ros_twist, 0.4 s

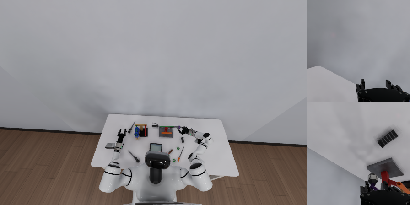R 464 -279 132, 57 46 -68, -70 71 -11, 42. L 455 318 145, 99 -11 3, -11 -89 45, 59. Camera -102 11 1281, 63 -1 -78, -1 -100 0

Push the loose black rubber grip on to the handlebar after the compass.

right_twist: {linear: {x: -0.061, y: -0.042, z: -0.006}, angular: {x: -0.27, y: -0.03, z: 0.62}}
right_gripper: {position: 0.044}
left_twist: {linear: {x: 0.000, y: 0.000, z: 0.000}, angular: {x: 0.00, y: 0.00, z: 0.00}}
left_gripper: {position: 0.059}
